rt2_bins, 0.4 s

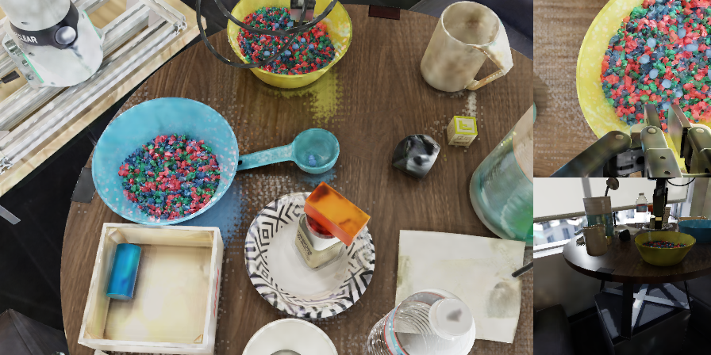R 471 156 105, 1 -2 -100, -58 81 -2, 15. Camera 742 -225 567, -29 34 -89, 76 65 0

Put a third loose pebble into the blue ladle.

0 108 146 116 130 132 137 212
